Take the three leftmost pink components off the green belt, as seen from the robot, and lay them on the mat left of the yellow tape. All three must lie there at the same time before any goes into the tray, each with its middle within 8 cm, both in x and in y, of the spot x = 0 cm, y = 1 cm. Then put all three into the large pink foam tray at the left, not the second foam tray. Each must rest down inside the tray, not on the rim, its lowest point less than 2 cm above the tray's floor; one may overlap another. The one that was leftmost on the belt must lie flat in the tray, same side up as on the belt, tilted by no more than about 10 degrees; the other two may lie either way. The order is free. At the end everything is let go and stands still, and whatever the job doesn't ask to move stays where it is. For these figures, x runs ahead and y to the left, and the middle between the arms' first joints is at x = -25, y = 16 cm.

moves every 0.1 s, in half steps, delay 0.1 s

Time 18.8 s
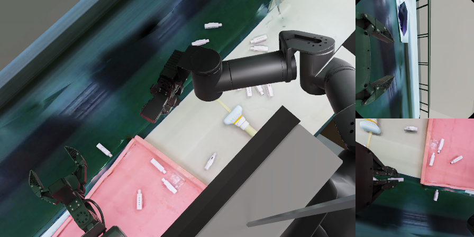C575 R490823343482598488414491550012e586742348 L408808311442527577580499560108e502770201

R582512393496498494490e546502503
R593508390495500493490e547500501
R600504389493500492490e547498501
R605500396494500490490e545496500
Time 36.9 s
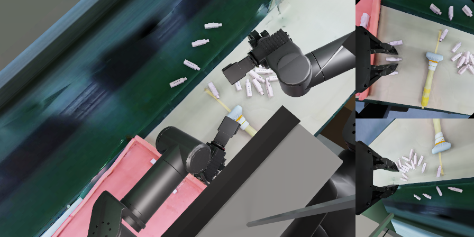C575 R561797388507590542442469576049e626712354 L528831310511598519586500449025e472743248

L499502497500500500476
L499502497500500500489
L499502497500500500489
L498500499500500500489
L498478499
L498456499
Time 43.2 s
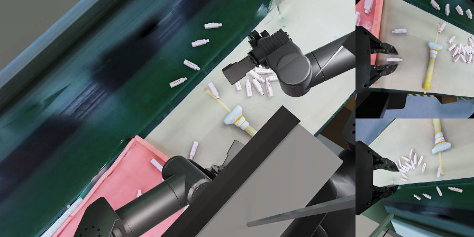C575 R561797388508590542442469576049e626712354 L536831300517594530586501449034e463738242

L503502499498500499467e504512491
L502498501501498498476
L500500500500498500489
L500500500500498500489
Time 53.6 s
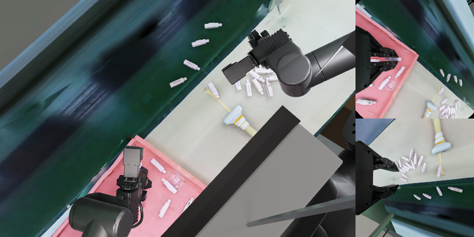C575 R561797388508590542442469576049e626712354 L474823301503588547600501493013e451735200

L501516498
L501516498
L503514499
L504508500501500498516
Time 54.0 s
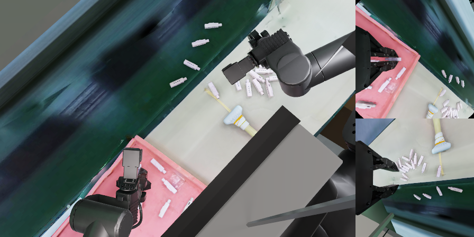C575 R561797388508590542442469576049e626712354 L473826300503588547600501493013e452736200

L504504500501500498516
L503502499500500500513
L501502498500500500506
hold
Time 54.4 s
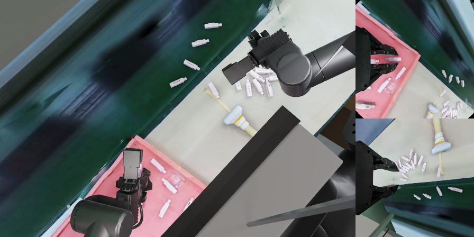C575 R561797388508590542442469576049e626712354 L473827300503588547600500493027e452737200

hold
hold
L500474500
L500448500
L488422501502500501515
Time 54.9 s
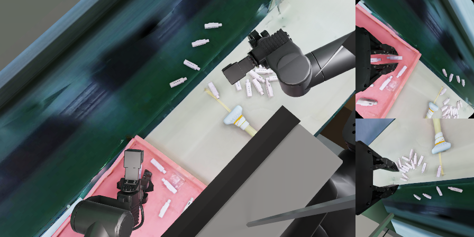C575 R561797388508590542442469576049e626712354 L475823299504589546600499493028e451735198

L485414495502500501515
L475414483503498504527
L469418471503500504520
L468432466501500503525
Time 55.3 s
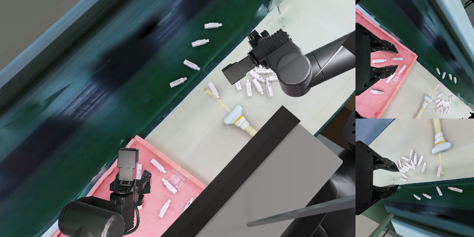C575 R561797388508590542442469576049e626712354 L471807295504589546600499493054e448728194

L469440467502500501516
L482464482502500501510
L489486495
L499496502
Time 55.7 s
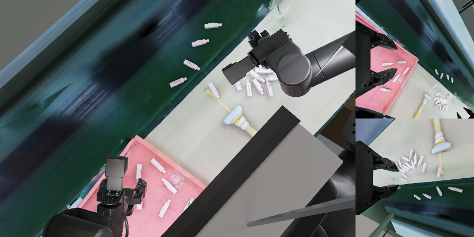C575 R561797388508590542442469576049e626712354 L468800290504588547600499493070e447722188

hold
hold
hold
hold
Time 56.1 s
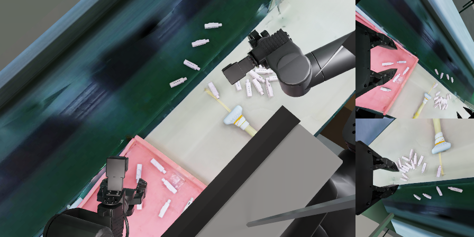C575 R561797388508590542442469576049e626712354 L468800290504588547600500493070e447722188

hold
hold
hold
hold
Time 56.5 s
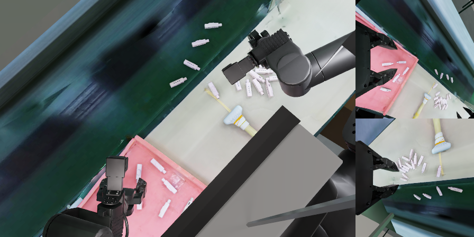C575 R561797388508590542442469576049e626712354 L468800290503588547600500493070e447722188

hold
hold
hold
hold
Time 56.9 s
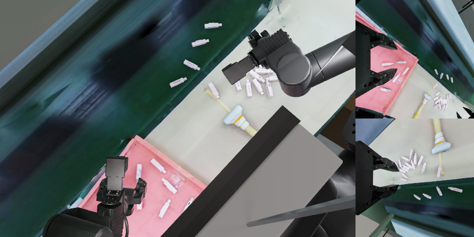C575 R561797388508590542442469576049e626712354 L468800290503588547600500493070e447722188

done
